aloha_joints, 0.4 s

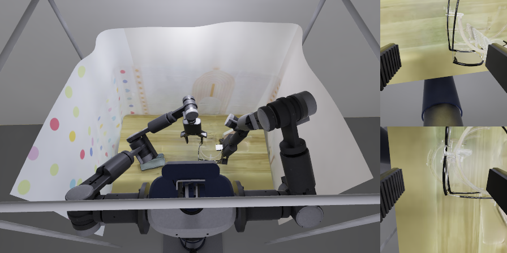R joints 47 107 99 107 -133 -28 67, 325 -153 249, 4 26 -96, 100 -3 4, 75. L joints -143 -112 150 -78 -51 115 -76, 406 -26 262, -14 -8 -99, -10 -99 10, 75. Camera -167 0 1419, 51 0 -86, -2 -100 -1
[-2.503, -1.961, 2.613, -1.360, -0.883, 2.006, -1.323, 1.00, 0.820, 1.872, 1.723, 1.873, -2.313, -0.488, 1.176, 1.00]

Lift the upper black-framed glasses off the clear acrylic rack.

[-2.530, -1.973, 2.701, -1.319, -0.979, 1.967, -1.379, 1.00, 0.820, 1.872, 1.723, 1.874, -2.313, -0.488, 1.176, 1.00]
